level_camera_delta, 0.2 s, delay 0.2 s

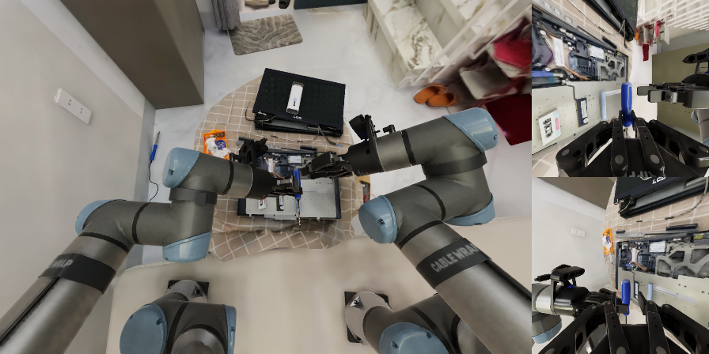R 106 475 168, -76 64 -2, 64 76 1, 45. L 69 499 124, 77 64 1, 64 -77 1, 20. Camera 628, -3 95 32, 100 3 0

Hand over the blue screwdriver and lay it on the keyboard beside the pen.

R476521498500500500500 L500500500500500500480
